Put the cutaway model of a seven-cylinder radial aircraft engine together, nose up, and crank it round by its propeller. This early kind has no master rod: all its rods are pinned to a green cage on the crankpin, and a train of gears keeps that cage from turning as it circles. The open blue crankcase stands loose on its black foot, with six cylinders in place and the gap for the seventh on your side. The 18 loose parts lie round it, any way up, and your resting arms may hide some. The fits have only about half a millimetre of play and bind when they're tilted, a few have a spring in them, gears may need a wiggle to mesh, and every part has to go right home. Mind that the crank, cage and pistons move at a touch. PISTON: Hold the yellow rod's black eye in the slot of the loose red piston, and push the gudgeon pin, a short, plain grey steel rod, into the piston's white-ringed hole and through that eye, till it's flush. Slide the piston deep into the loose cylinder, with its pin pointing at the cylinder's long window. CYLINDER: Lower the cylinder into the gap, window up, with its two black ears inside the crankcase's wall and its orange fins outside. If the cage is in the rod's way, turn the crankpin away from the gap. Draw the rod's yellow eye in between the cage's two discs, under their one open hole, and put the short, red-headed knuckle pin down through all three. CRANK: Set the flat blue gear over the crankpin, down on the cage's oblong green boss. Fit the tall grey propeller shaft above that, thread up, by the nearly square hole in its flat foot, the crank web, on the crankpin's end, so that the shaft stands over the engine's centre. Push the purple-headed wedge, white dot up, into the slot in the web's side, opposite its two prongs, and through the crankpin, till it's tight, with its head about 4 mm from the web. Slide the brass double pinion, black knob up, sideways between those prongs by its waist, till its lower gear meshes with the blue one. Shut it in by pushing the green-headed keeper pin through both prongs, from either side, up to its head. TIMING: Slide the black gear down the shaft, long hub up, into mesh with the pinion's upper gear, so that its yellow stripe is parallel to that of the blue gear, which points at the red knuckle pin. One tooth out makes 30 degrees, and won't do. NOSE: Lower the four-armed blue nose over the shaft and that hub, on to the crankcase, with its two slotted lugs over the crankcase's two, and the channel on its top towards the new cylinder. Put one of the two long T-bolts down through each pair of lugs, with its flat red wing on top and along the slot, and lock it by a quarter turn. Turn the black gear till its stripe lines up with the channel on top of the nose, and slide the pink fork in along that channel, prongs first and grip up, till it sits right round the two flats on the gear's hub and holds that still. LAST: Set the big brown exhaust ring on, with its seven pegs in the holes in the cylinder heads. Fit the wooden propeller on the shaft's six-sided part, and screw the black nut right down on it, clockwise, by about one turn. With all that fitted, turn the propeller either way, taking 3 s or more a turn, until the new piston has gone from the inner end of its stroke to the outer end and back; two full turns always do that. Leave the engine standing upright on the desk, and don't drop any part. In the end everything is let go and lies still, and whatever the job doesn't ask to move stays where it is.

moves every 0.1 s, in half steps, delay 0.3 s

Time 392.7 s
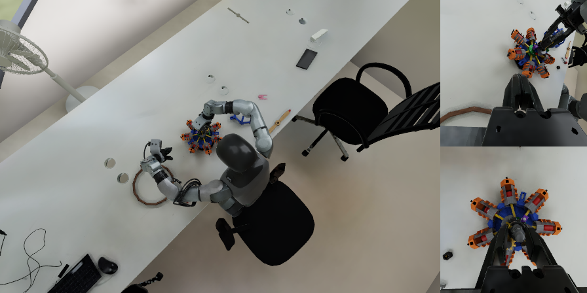C572 R473780362467587463425499566025e531724366 L437771336542564564590460481000e450736277

R504498498
R503496500
hold
hold
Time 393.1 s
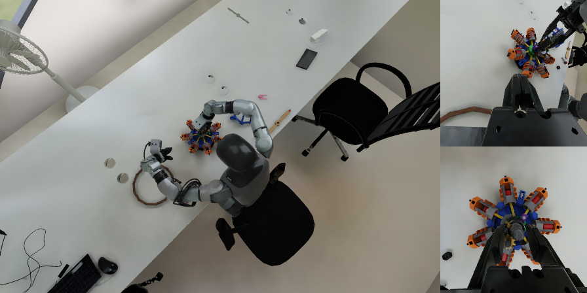C572 R473780362466587464426499567034e531724366 L437771336542564564590460481000e450736277

R504488504
R504480510
R507468513
R509462514
